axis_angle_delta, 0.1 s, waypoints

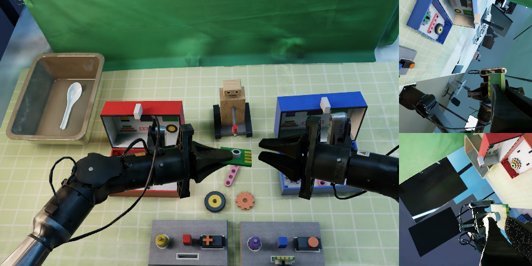R 261 -55 324, 34 91 -24, -55 -1 -83, 21. L 254 23 308, 31 -91 -28, 45 -12 89, 4. Camera -2 5 851, 49 10 -87, 5 -100 -8

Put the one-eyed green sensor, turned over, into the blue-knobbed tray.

right position: -0.3 -0.1 1.1; rotation: 0.44 -0.90 -0.06 1.6; gripper: 2.0
left position: 1.2 0.2 1.5; rotation: -0.66 0.58 0.48 6.8; gripper: 0.0
